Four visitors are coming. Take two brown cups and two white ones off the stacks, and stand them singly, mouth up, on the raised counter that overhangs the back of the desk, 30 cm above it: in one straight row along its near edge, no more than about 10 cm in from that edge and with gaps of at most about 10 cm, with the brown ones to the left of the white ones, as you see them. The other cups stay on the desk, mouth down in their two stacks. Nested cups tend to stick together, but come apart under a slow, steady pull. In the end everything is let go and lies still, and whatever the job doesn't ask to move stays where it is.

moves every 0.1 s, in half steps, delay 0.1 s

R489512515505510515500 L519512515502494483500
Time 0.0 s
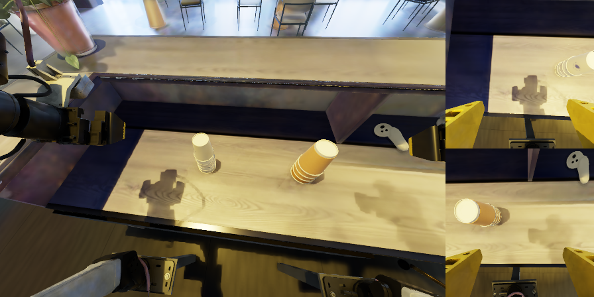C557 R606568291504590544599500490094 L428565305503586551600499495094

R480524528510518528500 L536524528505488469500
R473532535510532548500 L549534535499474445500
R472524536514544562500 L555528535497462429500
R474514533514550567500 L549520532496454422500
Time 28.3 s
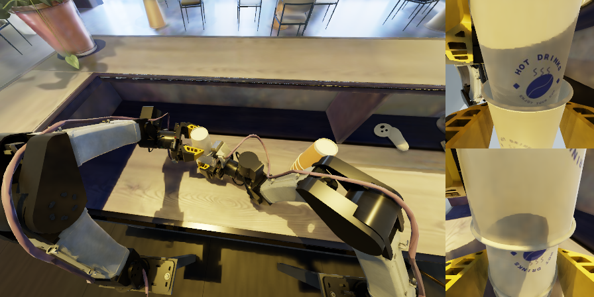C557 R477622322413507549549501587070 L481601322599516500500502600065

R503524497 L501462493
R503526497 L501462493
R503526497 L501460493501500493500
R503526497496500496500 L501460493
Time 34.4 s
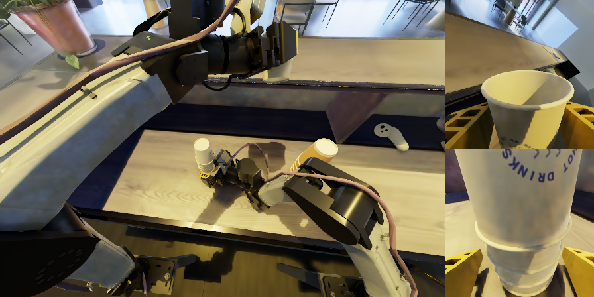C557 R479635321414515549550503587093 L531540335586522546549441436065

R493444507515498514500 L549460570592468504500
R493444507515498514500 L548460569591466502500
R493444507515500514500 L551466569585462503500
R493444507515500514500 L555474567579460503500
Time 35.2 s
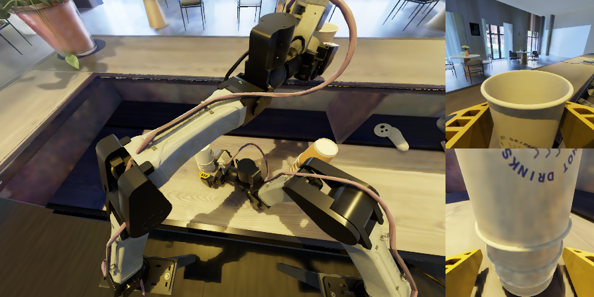C557 R479635321414515549550503587093 L557543353574489567567497425065

R493444507515500514500 L533522544511490494500
R493444507515500514500 L520514532507494493500
R493444507515498514500 L505504521504494493500
R493444507515498514500 L498496514504494493500
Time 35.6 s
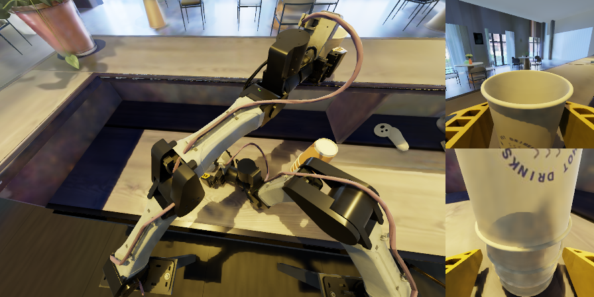C557 R479635321414515549550503587093 L565547359573484567568500426065

R493444507515500514500 L495496512503494494500
R493444507515500514500 L493498510503494494500
R493444507515500514500 L493498510501494496500
R493444507515498514500 L496498510501494496500
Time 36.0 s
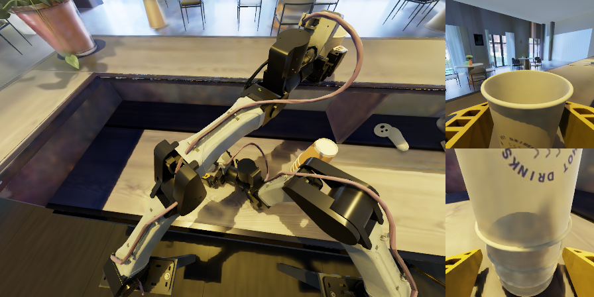C557 R479635321414515549550503587093 L565547359572483567568500426065

R493444507515498514500 L496498510501494496500
R493444507515500514500 L495498512503494494500
R493444507515500514500 L495502512501494496500
R493444507515500514500 L495504512501494496500
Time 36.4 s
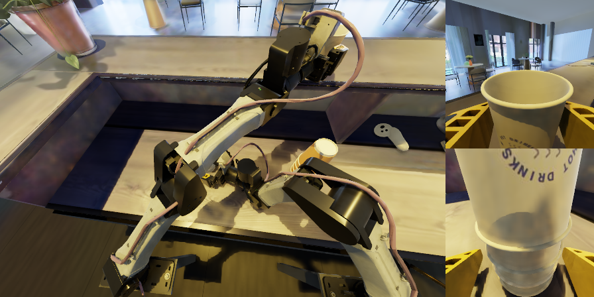C557 R479635321414515549550503587093 L565546359572483567568500427065

R493444507515498514500 L495504512501494496500
R493444507515498514500 L495504512501494496500
R493444507515500514500 L495506512501494496500
R493444507515500514500 L495504512501494496500
R493444507515500514500 L496506510501494496500
R493444507515498514500 L496504510503494497500
R493444507515498514500 L497504509503494497500
R493444507515500514500 L496506510501494496500
R493444507515500514500 L496504510501494496500
R493444507515500514500 L496504510503494497500
R493444507515498514500 L496506510503494497500
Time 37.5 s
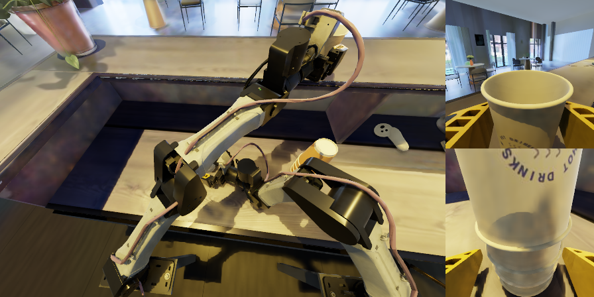C557 R479635321414515549550503587093 L565546360572483567568500427065

R493444507515500514500 L496506510503496497500
R493444507515500514500 L496504510503496497500
R493444507515500514500 L497506509503496497500
R493444507515500514500 L499506507
R493444507515500514500 L500520508499496499500
R493446507515498514500 L499534510496494502500
R495450506513498512500 L499546513493494504500
R496462504510500510500 L496542510493494504500
R497472503507500507500 L492518506496494502500
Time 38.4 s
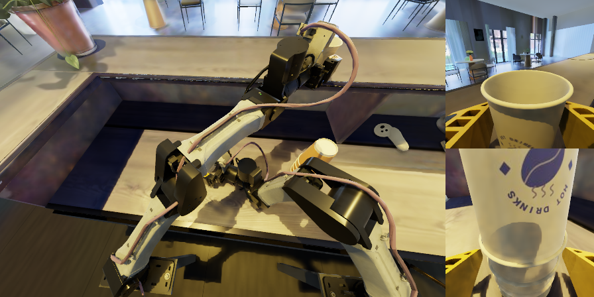C557 R478631321414510550550501587093 L566553361572488568569500427065

R497474503506500505500 L490512505497494503500
R499478501504498504500 L490516505496492504500
R499478501504500504500 L492518506493492504500
R499478501504500504500 L490516507493492504518
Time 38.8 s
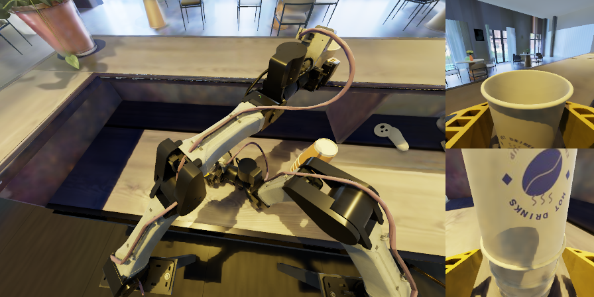C557 R478631321414509550550501587093 L566554361572487568569500427065

R499478501504500504500 L490514507493494504518
R499478501504498504500 L492506506496494504510
R499478501504498504500 L490492505
R499478501 L481474494504496496500
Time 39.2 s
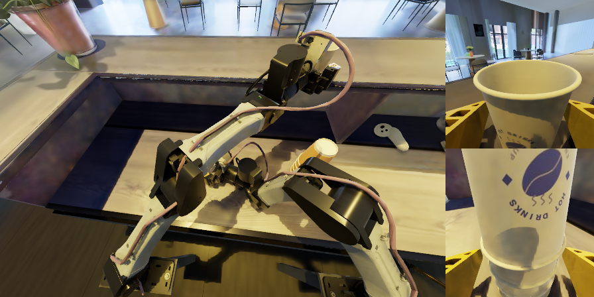C557 R478631321414509550550501587093 L566558361572492569569500428082

R497478503 L471458484507496490500
R499478504 L449452458504498490500
R499480501 L434444436503500491500
R499480501 L413446414490504490512
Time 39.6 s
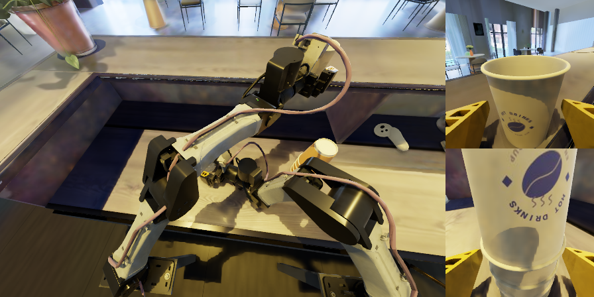C557 R478631321414509550550501587093 L562558358572494569569500428082

R500480503 L402446403481508488512
R499480501 L388462404460514484507
R500480503 L379480407443518482500
R500480503 L379500428426516480500
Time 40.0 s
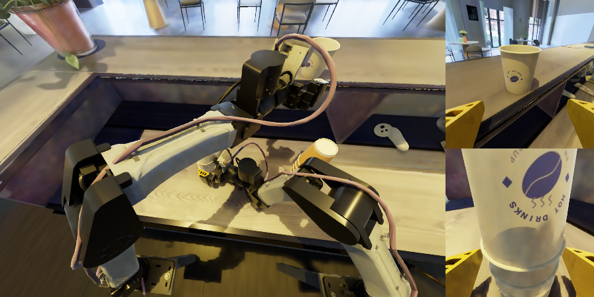C557 R478631321414509550550501587093 L548557342575505566566489426094

R500480503 L385524442414514483500
R499480501 L402536450412510483500
R499480501 L410546447409508483500
R499482501 L415542445410504482500
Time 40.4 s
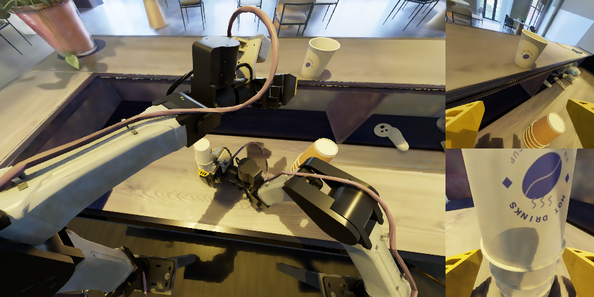C557 R478631321414509550550501587093 L529558335579522557561456433094

R500482503 L415532445413500482500
R500482503 L416522449416496479500
R499482501 L419520452419492479500
R499482501 L422524455418490476500
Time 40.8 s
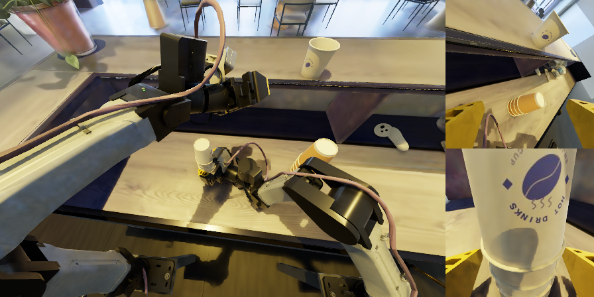C557 R478630322414508550550501587093 L515564330580537546557428460094

R500482503 L426526456421488476500
R500482503 L428526457423486475500
R499482501 L431522460424484473500
R499482501 L432520464425482472500
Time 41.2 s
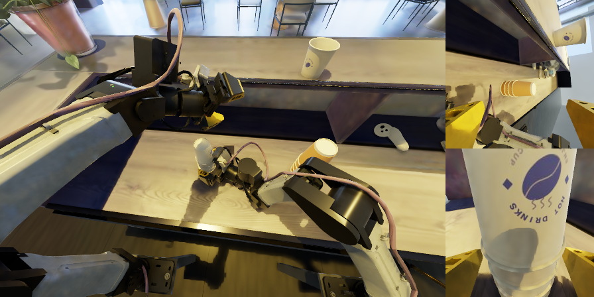C557 R478630322414508550550501587093 L502569326581545537550414496094

R500482503 L435520467425480472500
R500482503 L439522468427480470500
R500482503 L441524470428480469500
R500482503 L442524471429480467500
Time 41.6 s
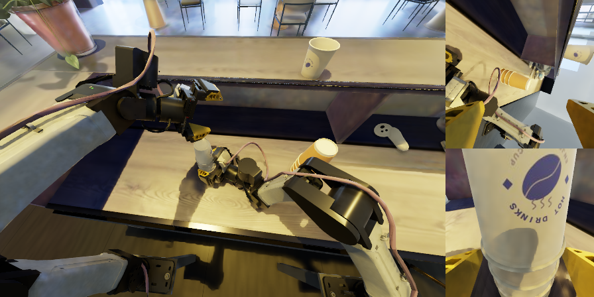C557 R478630322414508550550501587093 L491574324583547530537414534094

R499482501 L444522472431478466500
R499482501 L447522475432478464500
R499484501 L450526478432478464500
R500484503 L450526481432478461500
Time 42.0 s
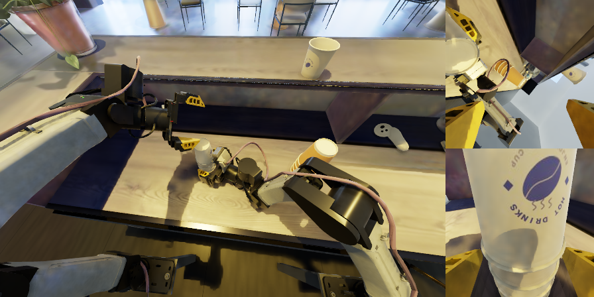C557 R478630321414508550550501587093 L481580323586545526518427566094

R500484503 L451530485433478460500
R500484503 L451536488432480459500
R499484501 L453542492433480457500
R499484501 L450546495435480456500
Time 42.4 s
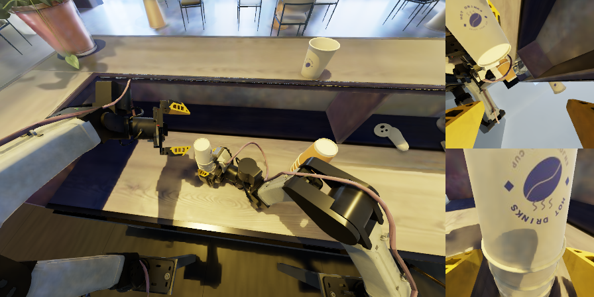C557 R478630321413508549550501587093 L472585322589537525497450586094

R499484501 L447548495438478456500
R499486501 L436558498445476457500
R499488501 L425566498450472457500
R500494500 L445578498461480466500
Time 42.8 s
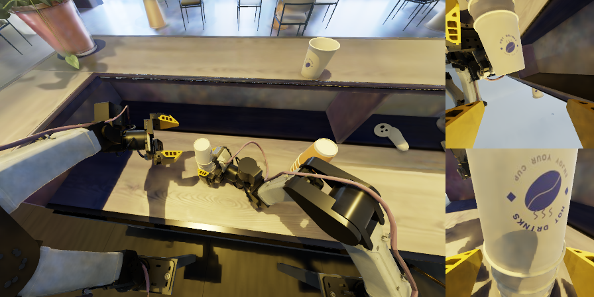C557 R478629321413507549549501587093 L462596322592528528476480595094

L472580495474490475500
L504562493484502485500
L519546488488506489500
L518522489493506493500
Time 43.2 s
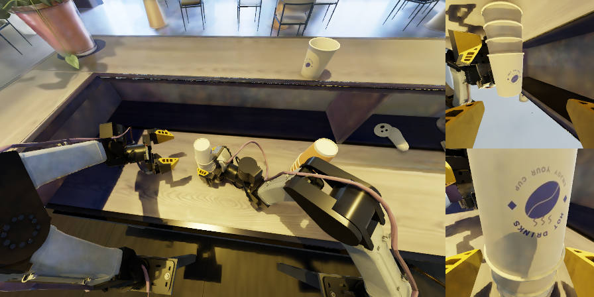C557 R477628322413506549549500587093 L456609322592524531468498595094

L515508490496504493500
L508502491496502493500
L505502491494502492500
L507502490493502493500
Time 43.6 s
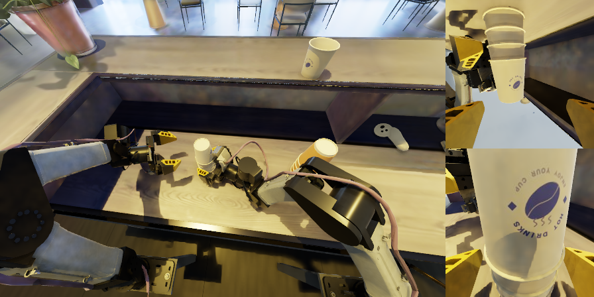C557 R477628322413506549549500587093 L457610322592524530470497595094

L507502490493502493500
L507502490493502493500
L507502490493502493500
L507502490493502493500
L507502490493502493500
L505502491493502493500
L504502493493500493500
L503502494496500496500
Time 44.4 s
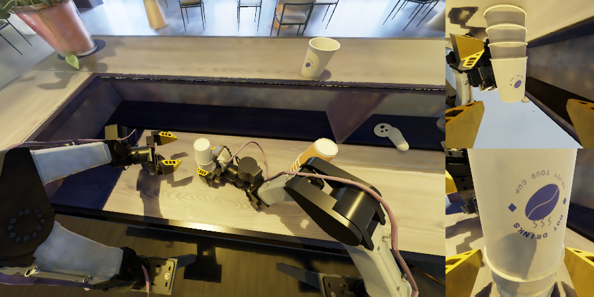C557 R477628322413506549549500587093 L458610321593522529470498595094

L501502496
hold
hold
L524504501500510497500
R500502500 L548510504500518494500
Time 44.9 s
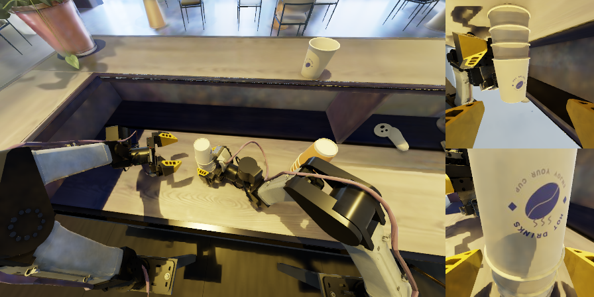C557 R478628321413506549549500587093 L458611321593522529470501596094

R499502501499502499500 L568512506501526493500
L570508510505526494500
L566502512508524494500
R500504503 L564502510508524494500
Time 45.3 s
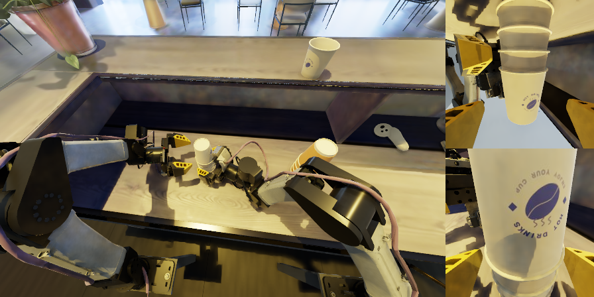C557 R478628321413506549549500587093 L469614320597519515484504599094

R500506503 L555502508507520493500
R500506503 L547502508505518494500
R500506503 L531498507505512494495
R500506503 L523496510504508496495
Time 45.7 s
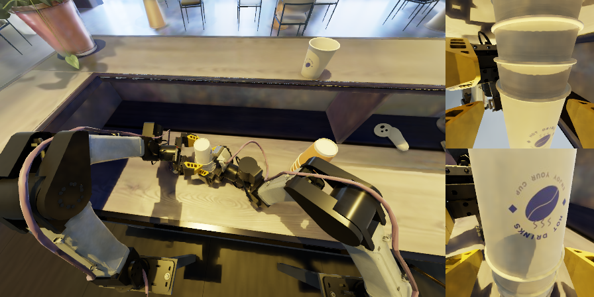C557 R478628321413506549549500587093 L479616320599516504496504600093

R500506503499502499495 L512494508506504497494
R500506503499502499495 L504494507504502498494
R500506503499502499494 L500494508504502498494
R500506503499502499494 L500494508504500498494
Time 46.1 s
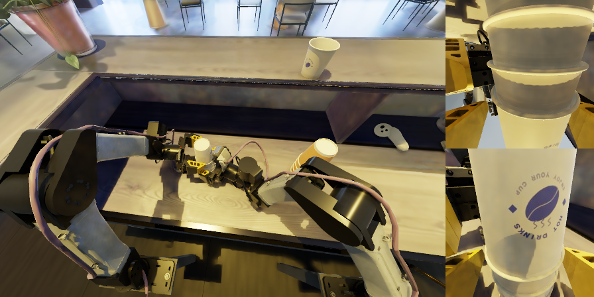C557 R478628321413506549549500587088 L481616320599515501499503600084

R500506503499502499494 L499494507504500498494
R500506503499502499494 L499496504503500500494
R499506501499502499494 L500496503501500499494
R499504501499502499494 L500496503501500499494
